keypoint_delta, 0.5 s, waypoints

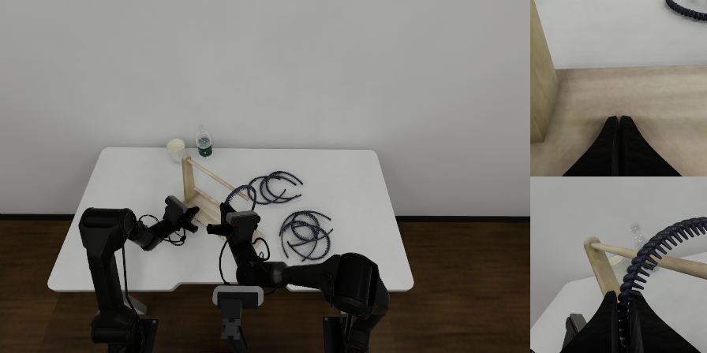R -100 735 401, -39 14 91, 84 46 29, 8. L -237 961 514, 54 44 72, 80 0 -60, 0. Camera 982, 2 82 57, 100 -2 0

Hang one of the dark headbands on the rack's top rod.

R425520556513507505500500499 L497505496495511497494511496
